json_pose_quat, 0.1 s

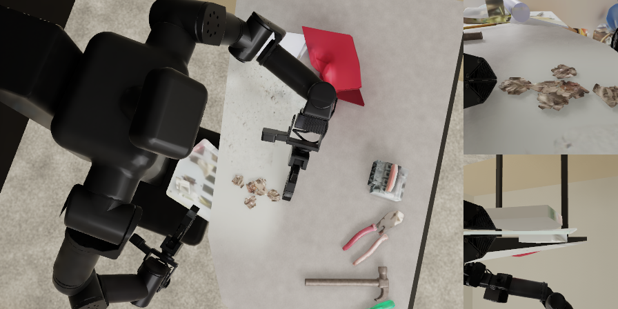R 122 -135 -59, 20 98 -2, 0 2 100, 5. L 386 6 5, 9 -84 -54, -5 53 -84, 0. Camera 267 -174 1364, -7 18 -98, 94 35 0
{"right": {"position": [0.122, -0.135, -0.059], "rotation": [0.073, 0.073, 0.710, 0.696], "gripper": 0.005}, "left": {"position": [0.386, 0.006, 0.005], "rotation": [0.027, -0.045, 0.876, -0.480], "gripper": 0.000}}

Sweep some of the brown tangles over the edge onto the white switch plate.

{"right": {"position": [0.122, -0.136, -0.059], "rotation": [0.072, 0.072, 0.711, 0.696], "gripper": 0.000}, "left": {"position": [0.386, 0.004, 0.001], "rotation": [0.027, -0.045, 0.875, -0.481]}}
